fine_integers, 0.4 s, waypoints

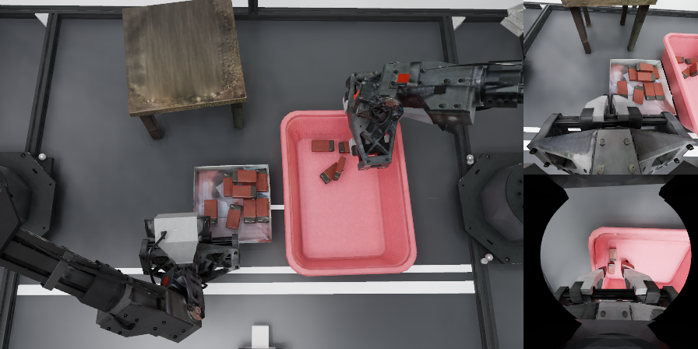R 113 -173 84, 7 1 -100, -99 -8 -7, 34. L -31 110 54, 75 4 -66, 5 -100 1, 2. Camera -172 0 795, 29 -1 -96, 0 -100 1
11293,-17326,8436,-22755,20915,-658,3363,-3133,10988,5403,-28474,-784,-12852,163

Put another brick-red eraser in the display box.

11571,-17768,2136,-22456,20610,-1437,3330,-3124,10975,5411,-28474,-784,-12853,0
